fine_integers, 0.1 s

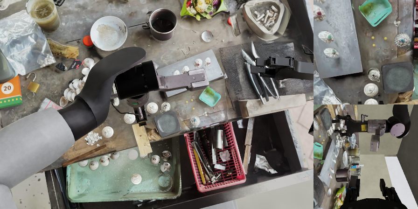R 403 -259 286, 37 93 0, 0 0 100, 41. L 411 28 154, 0 0 -100, -100 1 0, 37. Camera 179 44 1116, 23 -6 -97, -26 -96 0
40292,-25851,28648,3877,20159,20230,4111,41107,2763,15449,-22038,22338,-49,3681

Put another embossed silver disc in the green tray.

40311,-25859,28662,3876,20149,20226,4038,41110,2762,15449,-21999,22354,-46,3169
